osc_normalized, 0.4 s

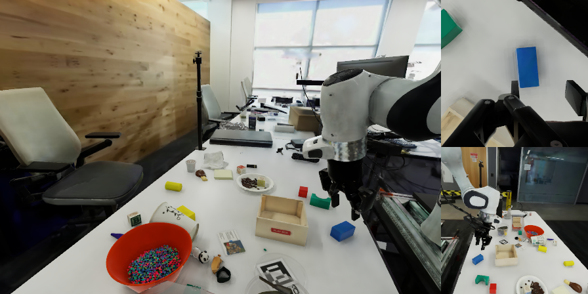R 267 37 98, -22 -15 -96, -62 78 2, 56. Camera 441 585 430, 28 -90 -33, -95 -30 1

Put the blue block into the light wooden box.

[-0.023, -0.024, -0.069, -0.010, 0.017, 0.051, -0.30]
